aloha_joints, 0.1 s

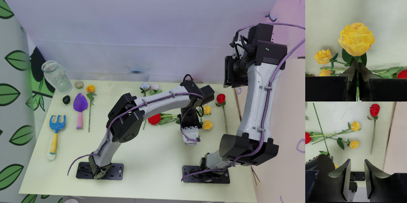R joints -12 85 110 -87 -6 -11, 272 -277 301, 46 1 -89, 0 -100 -1, 26. L joints -60 121 107 -77 23 116, 174 -153 98, -34 -18 -92, -10 98 -16, 1. Camera -157 0 870, 52 1 -86, 3 -100 0
[-1.051, 2.103, 1.860, -1.340, 0.400, 2.021, 0.02, -0.212, 1.486, 1.915, -1.527, -0.106, -0.184, 0.30]

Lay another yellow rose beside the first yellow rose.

[-1.037, 2.071, 1.881, -1.356, 0.396, 2.026, 0.00, -0.212, 1.486, 1.915, -1.527, -0.106, -0.184, 0.30]
